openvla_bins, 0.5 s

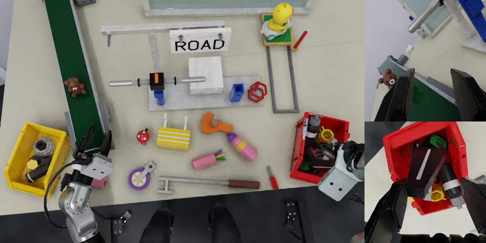R 342 90 698, -3 18 98, -83 -55 7, 57. L -194 24 720, 29 -90 32, 69 43 58, 36. Camera 821, 0 -28 -96

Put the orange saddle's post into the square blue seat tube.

128 127 127 129 127 127 177 180 123 126 132 185 112 115
